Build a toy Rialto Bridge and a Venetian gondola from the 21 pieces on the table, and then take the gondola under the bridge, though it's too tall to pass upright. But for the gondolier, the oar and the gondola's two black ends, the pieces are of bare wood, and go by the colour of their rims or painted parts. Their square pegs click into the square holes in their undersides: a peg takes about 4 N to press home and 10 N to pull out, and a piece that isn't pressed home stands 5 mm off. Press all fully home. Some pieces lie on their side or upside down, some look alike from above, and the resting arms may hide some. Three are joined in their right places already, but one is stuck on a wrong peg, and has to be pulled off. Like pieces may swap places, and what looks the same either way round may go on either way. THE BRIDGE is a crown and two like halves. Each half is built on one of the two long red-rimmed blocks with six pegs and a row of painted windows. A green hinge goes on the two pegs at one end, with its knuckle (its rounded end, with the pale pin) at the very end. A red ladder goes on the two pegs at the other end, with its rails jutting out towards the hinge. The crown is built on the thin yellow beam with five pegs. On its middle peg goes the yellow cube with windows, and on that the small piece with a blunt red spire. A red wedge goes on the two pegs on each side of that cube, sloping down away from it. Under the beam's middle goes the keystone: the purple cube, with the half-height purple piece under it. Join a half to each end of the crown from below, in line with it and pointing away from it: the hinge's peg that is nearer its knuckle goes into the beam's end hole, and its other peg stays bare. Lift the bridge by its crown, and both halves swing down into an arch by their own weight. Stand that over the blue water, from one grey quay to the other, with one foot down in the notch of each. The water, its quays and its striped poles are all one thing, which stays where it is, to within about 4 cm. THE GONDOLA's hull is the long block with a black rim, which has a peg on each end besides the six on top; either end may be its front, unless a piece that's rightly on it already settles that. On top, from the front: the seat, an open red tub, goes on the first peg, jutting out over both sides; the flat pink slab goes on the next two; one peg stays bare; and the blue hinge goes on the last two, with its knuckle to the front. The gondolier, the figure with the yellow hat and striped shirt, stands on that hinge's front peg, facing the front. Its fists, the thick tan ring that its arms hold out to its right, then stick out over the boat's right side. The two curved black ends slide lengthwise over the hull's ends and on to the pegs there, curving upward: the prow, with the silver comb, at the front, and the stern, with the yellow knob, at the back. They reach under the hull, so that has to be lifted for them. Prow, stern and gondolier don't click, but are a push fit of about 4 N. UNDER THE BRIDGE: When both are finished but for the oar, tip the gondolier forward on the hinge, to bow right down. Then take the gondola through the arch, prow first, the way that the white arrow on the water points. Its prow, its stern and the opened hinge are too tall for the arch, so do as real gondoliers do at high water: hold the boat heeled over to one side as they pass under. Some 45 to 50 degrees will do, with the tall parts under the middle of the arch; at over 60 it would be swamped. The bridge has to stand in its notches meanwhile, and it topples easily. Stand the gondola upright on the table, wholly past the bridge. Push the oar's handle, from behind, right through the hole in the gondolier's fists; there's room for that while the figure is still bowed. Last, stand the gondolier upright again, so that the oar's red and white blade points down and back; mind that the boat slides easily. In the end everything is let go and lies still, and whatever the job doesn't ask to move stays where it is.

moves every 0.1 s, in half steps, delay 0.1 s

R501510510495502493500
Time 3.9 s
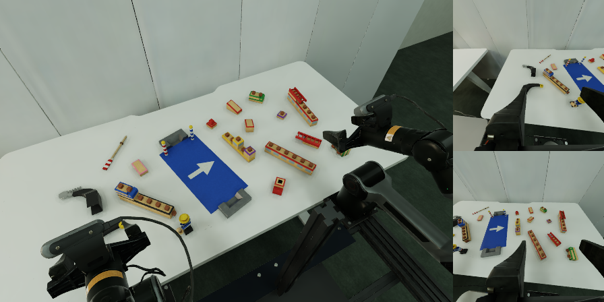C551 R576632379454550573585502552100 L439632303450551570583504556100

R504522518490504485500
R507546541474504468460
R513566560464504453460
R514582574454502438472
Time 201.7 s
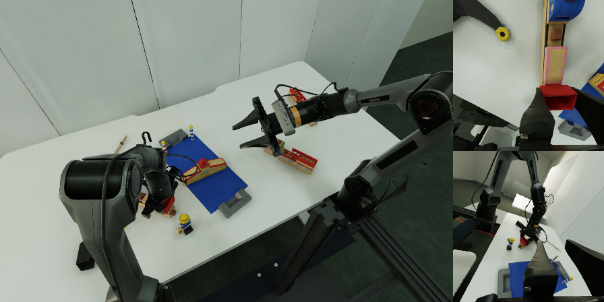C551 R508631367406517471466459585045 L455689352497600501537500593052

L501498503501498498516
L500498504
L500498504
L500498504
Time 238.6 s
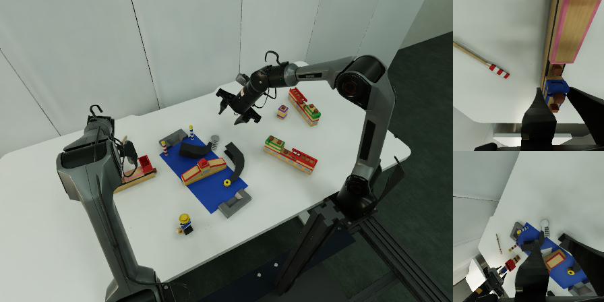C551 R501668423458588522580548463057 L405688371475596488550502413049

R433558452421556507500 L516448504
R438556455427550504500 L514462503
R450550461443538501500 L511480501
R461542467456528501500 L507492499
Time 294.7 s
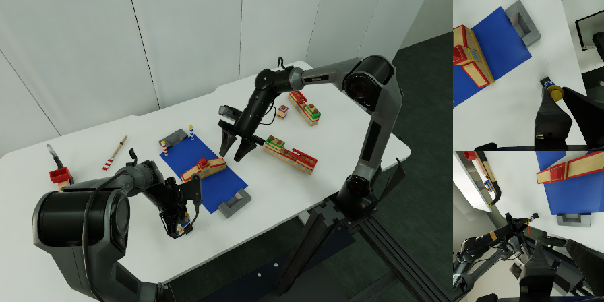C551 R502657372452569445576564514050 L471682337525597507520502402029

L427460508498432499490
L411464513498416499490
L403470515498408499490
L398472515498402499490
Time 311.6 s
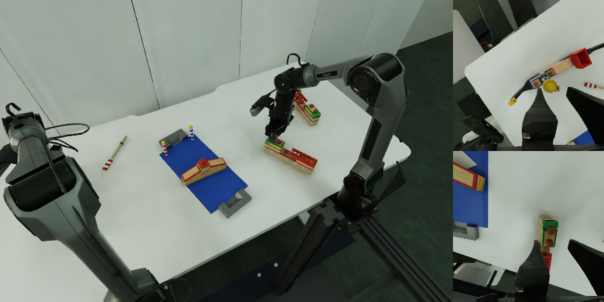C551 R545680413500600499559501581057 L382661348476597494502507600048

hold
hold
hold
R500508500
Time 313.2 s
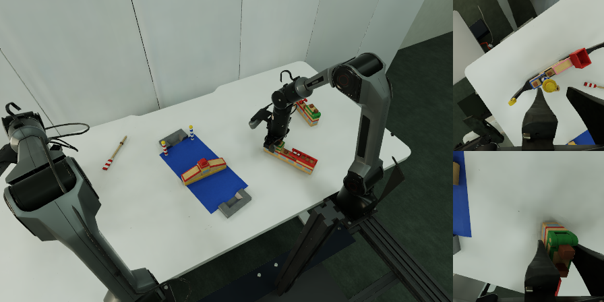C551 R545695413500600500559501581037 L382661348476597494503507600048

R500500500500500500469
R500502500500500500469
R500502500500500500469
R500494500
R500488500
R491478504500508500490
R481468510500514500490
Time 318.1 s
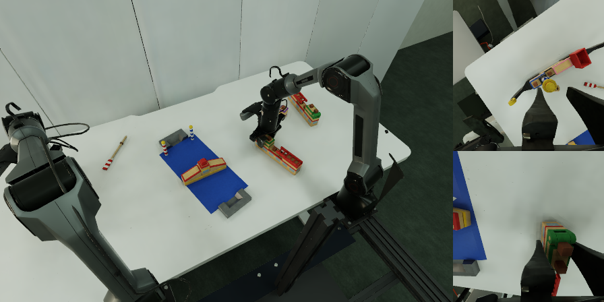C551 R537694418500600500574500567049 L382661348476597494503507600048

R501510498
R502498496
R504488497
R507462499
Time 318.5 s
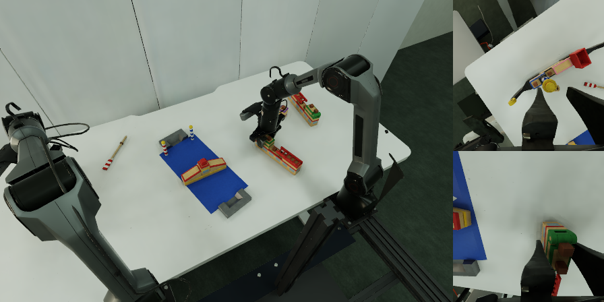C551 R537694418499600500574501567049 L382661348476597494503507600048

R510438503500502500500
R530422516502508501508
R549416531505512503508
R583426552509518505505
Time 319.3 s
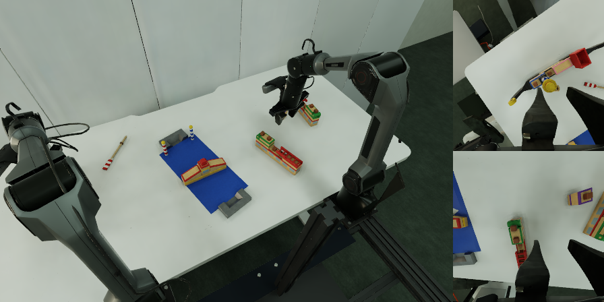C551 R559674433495599509584499554057 L382661348476597494503507600048

R640496590518526512500
R627506588519524511500
R615516586518522510500
R585526569514518508500
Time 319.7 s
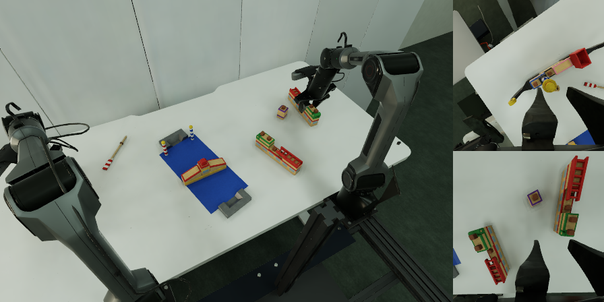C551 R579674445492598518591500542057 L382661348476597494503507600048

R563532555511514506500
R535528535507508504500
R517522523506504501500
R507512515
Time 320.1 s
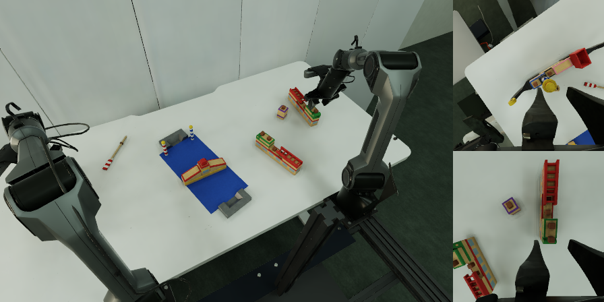C551 R588679452491597522593501536057 L382661348476597494503507600048

R506506510
R503506506
R504506505
R504506505
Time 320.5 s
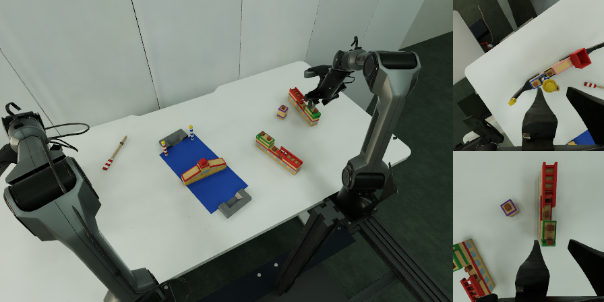C551 R588679453491597524593500536057 L382661348476597494503507600048

R504506505
R504506505
R504506505
R503504504
R504502502
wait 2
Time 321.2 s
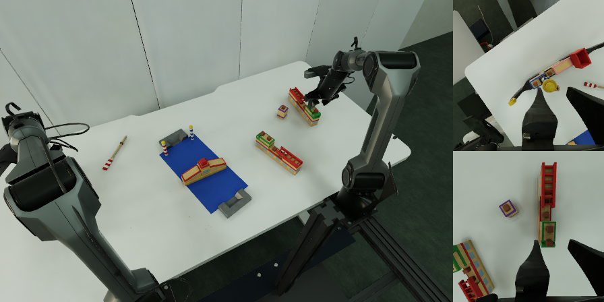C551 R589680453491597524593500535057 L382661348476597494503507600048

R502506501
R501512503
R500524504
R497532505
R496544507
R496552507
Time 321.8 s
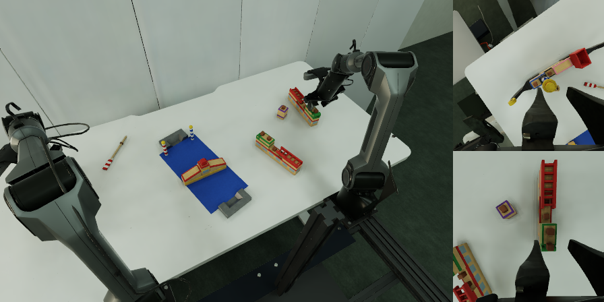C551 R589683455491596525594500535057 L382661348476597494503507600048

R493552508
R493548508
R492538507
R493532505
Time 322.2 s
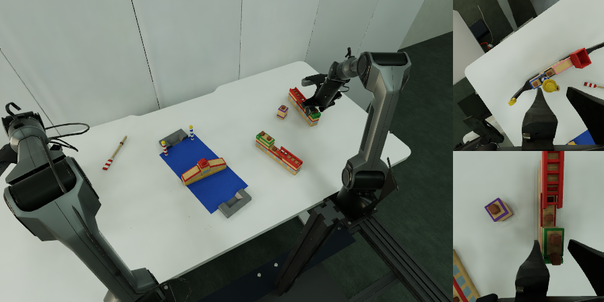C551 R589692456491597525594500534057 L382661348476597494503507600048

R492520502
R493512501
R492506498499498502460
R492504498499498502460
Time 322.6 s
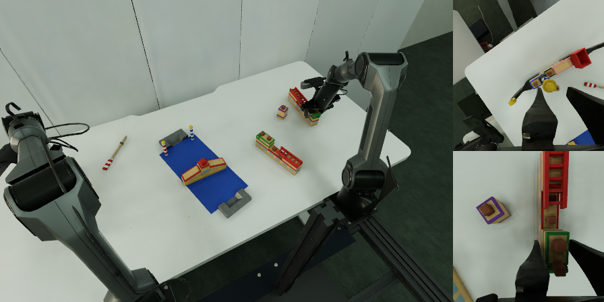C551 R589695457491596525594500534043 L382661348476597494503507600048

R492502498500498500460
R494502499500498500469
R495502497500500500469
R495502497500500500469
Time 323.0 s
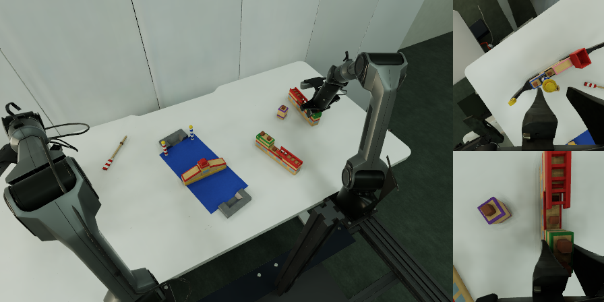C551 R589695457490596525594501535031 L382661348476597494503507600048

R492492498
R491482500
R476458507504496500490
R460434515506494501490
R425408529513488500490
R399390543520484502490
R371396541520480504490
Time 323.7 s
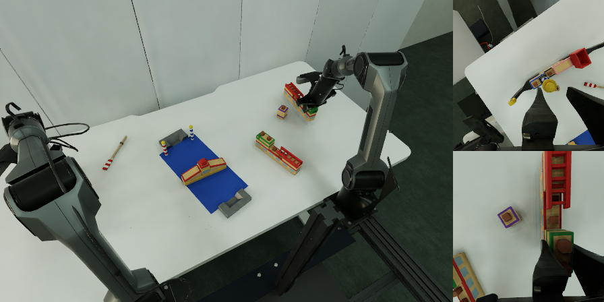C551 R581687459489596526593501538031 L382661348476597494503507600048

R354404534518478505490
R342424518513478505490
R336438508510478503490
R333464493504478502490
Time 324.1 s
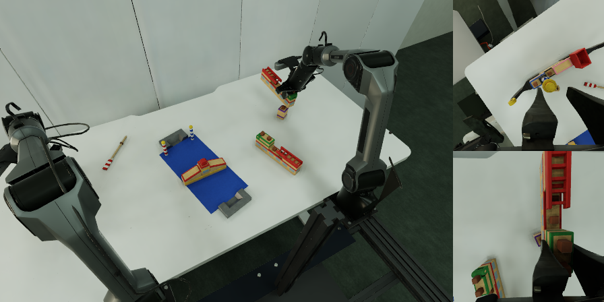C551 R557675464482593532587500549031 L382661348476597494503507600048

R333486480500480500490
R339510465495480497490
R345526454493482496490
R363544450490484492490
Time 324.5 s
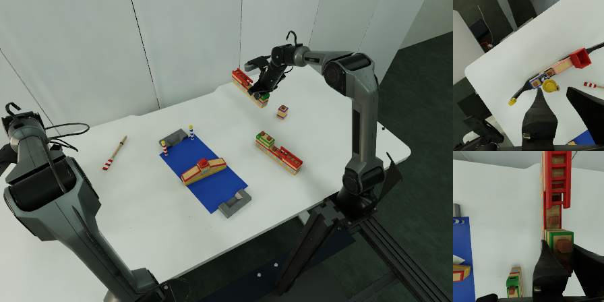C551 R530675460478594528581501559031 L382661348476597494503507600048

R378556447490486490490
R410554456491488491490
R437548465495492493490
R464528483
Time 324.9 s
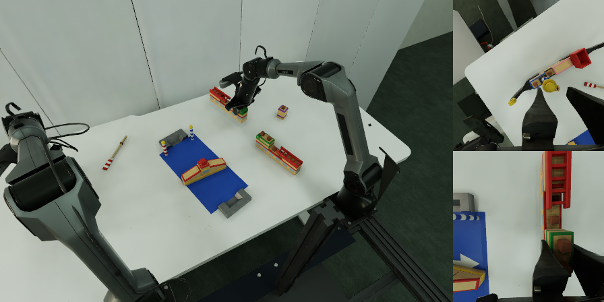C551 R512687451481596519575502566031 L382661348476597494503507600048

R481510497
R490492506
R490484510506500501490
R490482510505500503490
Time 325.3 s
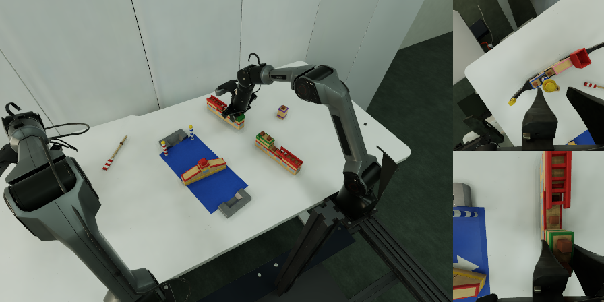C551 R510692448483597516575502566031 L382661348476597494503507600048

R490482510505498503490
R492482507505498503490
R492482507
R492482507
R492484507
R492482507
R492482507
R492484507
R492482507
R492482507
R492482507
R492482507
R492482507
R492484507
R493486505
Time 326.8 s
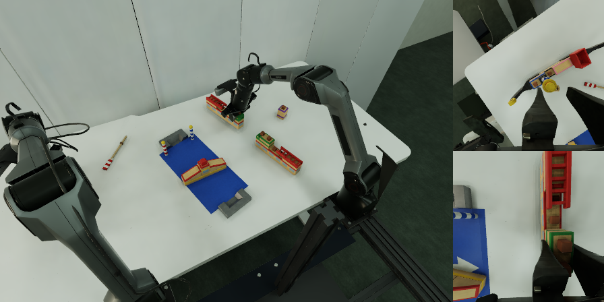C551 R509691449483597517575502566031 L382661348476597494503507600048

R495488504
R496488503
R496488503
R496488503
R496490503
R496490503
R496492503
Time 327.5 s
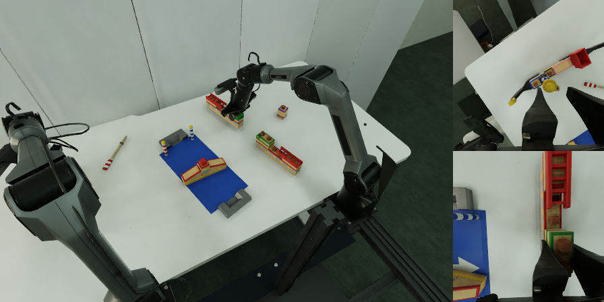C551 R509691449482597518575502566031 L382661348476597494503507600048

R497494501
R497494501
R496498503504500502490 L503498511500508500500
R496504503 L505494521500518500500
R496510503505502503490 L511492547503542499486
R500514500505502503490 L516492566504560500486
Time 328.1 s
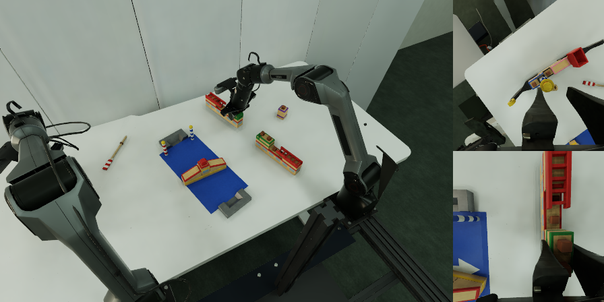C551 R508691450481596519575501566031 L382660350476597496509507599045

R501516498 L522500589506580501493
R500512500 L524506606510594503500
R498510499 L523518617511602504500
R498512499 L523526620511606504500
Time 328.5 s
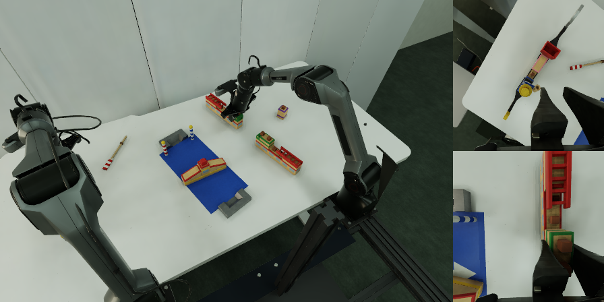C551 R508693450480596521575501566031 L386660363478597509550504586035

R501516498 L525538621511606504500
R502518496 L525548621511606504500
R503518495498500499519 L525560621514604503500
R503516495499500497519 L526570619514604503500
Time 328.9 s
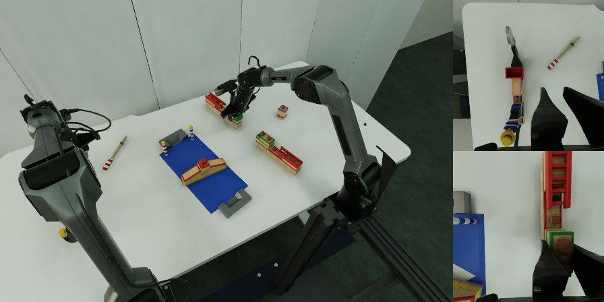C551 R508693451479595522575501566032 L390667381488596525590500543035

R504504493499500497516 L525578612514596503500
R508496490 L526582603511588504500
R511476483 L524574577508568502500
R516460479 L521566557504550500500
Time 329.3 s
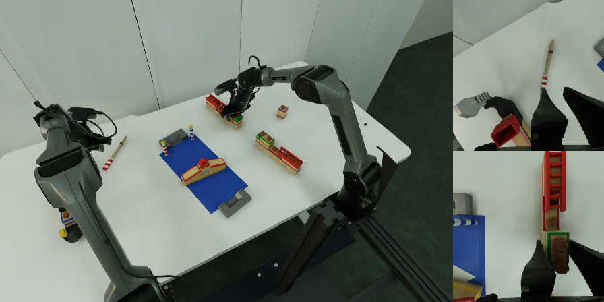C551 R507691451478595523575501566048 L394680399503594534600500492035

R521450475494502494500 L514544533503528499500
R523450471494502494500 L510526519503514499500
R522464473494500494500 L506510510
R517478477494500494500 L503502506
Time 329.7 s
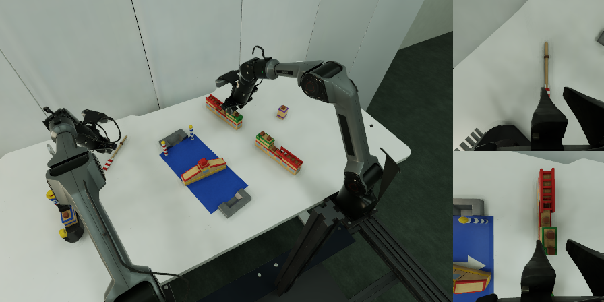C551 R509681450478594524575501566048 L395688404509594534597500476035

R513498480492500493500 L502498505
R512510482492500493500 L503498504
R509514484494500494500 L503500504
R508512486494500494500 L503500504
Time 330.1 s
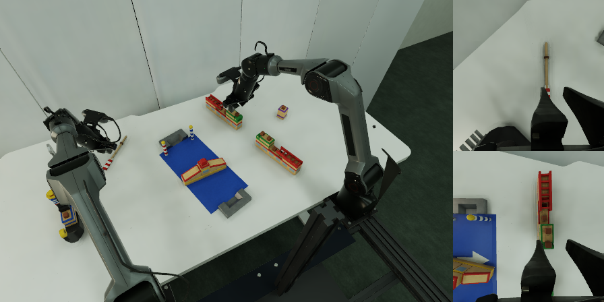C551 R510678449478595524575501566048 L395688404509594534597500475035

R508512486494500494500 L503500504
R508512486496500495500 L503500504
R507512488496500495500 L503500504
R507512488496500495500 L503500504
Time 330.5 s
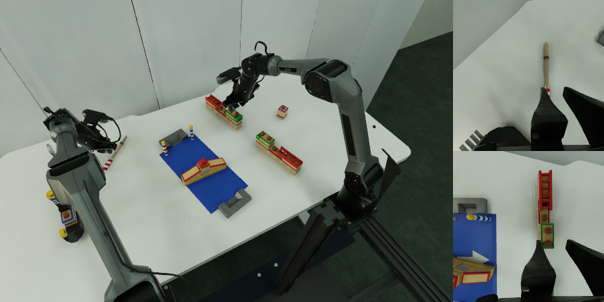C551 R510678449478595523575501566048 L396688404509594534597500475035

R507512488496500495500
R508512490496500495500
R508512490496500495500
R508512489496500495500
R508512489496500495500
R508512490496500495500
R508514489496500495500
R508514489496500495500
R508514490496500495500
R508514490496500495500
R506512489496500495500
R508514490496500495500
R508514490496500495500
R508512490496500495500
R508514490496500495500
R508514490496500495500
R508514490496500495500
R508514490496500495500 L501506503
R508514490496500495500 L502512505
R506512489496500495500 L503524511
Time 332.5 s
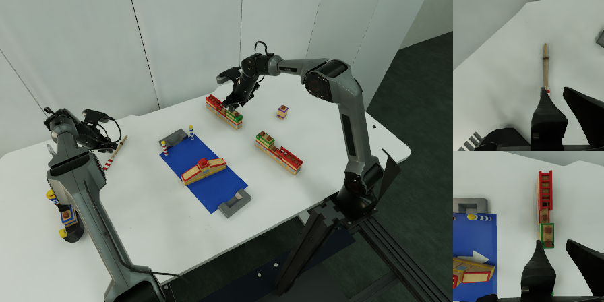C551 R510678449478595523575501566048 L396689405509593535597500475035

R506512489496500495500 L506536515
R505510491 L508546518
R503508495 L509552521
R505508496 L507546517
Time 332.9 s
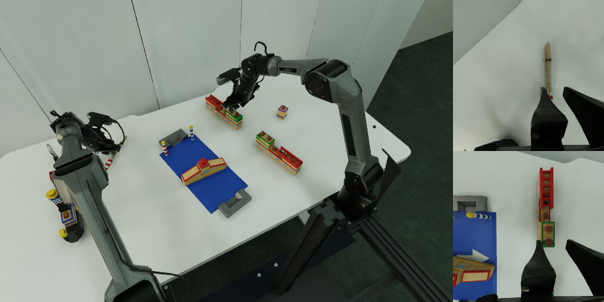C551 R510678448479595523575501566048 L397695407509593535597500474035

R503508495 L506538515
R502508496 L501524510
R504508497 L501512507
R502508496 L500504504498496499466
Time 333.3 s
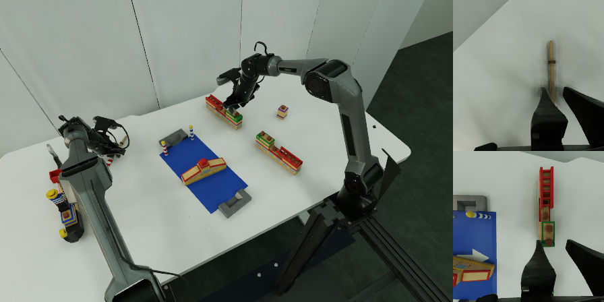C551 R510678448479595522575501566048 L398701409510593534596500473035

R502508496 L499502502498496499466
R502506496 L501500498498498499481
R504508497 L501502494
R502508496 L501502494
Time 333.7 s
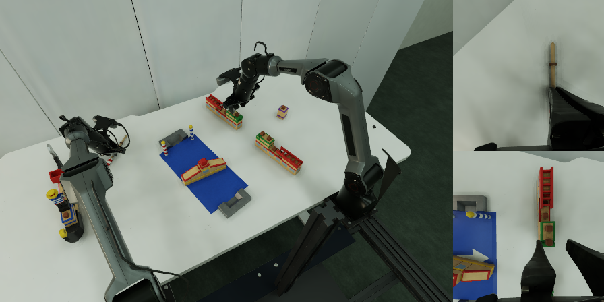C551 R510678448479595522575501566048 L398701411509593535597500474006

R502506496 L501502494
R502508496 L502494492
R502508496 L504484493
R502508496 L521460491496496498496
R502506496 L537436486496494498496
R502508496 L569414483498488499496
R502506496 L592404482499484502496
R502506496 L616408479499478502496
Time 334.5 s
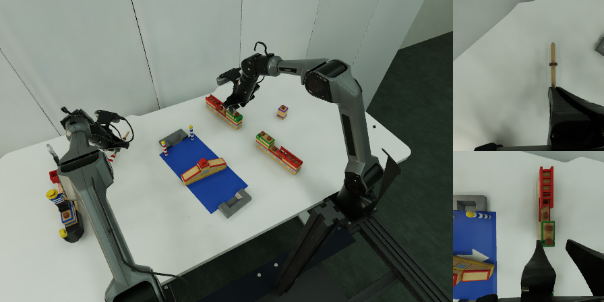C551 R510678448480595522575501566048 L405691409509593535597499478005

R502506496 L632416476499474502496
R502506496 L641430472500472500496
R502506496 L643440471500472500495
R502506496 L646450470500470500495
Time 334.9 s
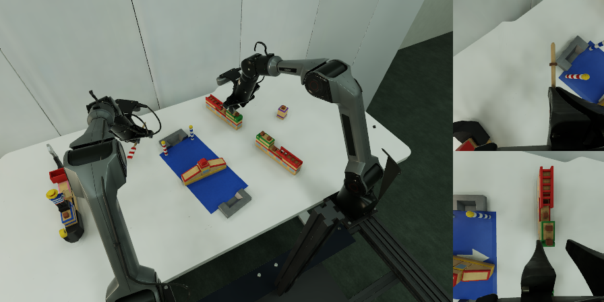C551 R510678448480595522575501566048 L428677406504594535599499490006

R501506498 L647458469500468500495
R501506498 L649468470500468500495
R503504499 L649478470502468501495
L649490470502468501495
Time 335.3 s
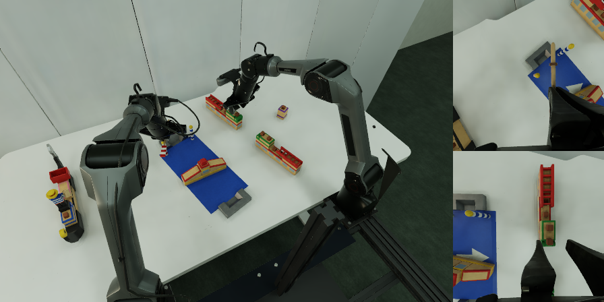C551 R511679447480596522575501566048 L458670402498594535600499507006

L649498470502468501495
L648508471501468503495
L647518469499468502495
L643536469496468503495
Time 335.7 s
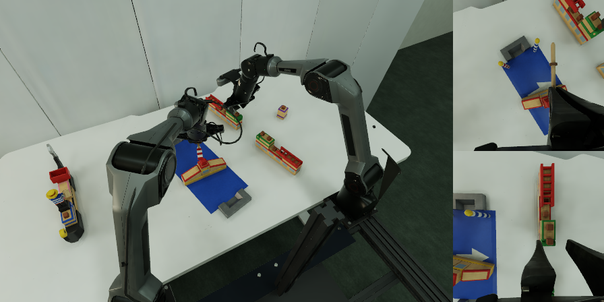C551 R511679447480596522575501566048 L482670398493593536598499520006

L639544471498468504495
L635556474498468504495
L633562474500468504495
L617570477500470504495
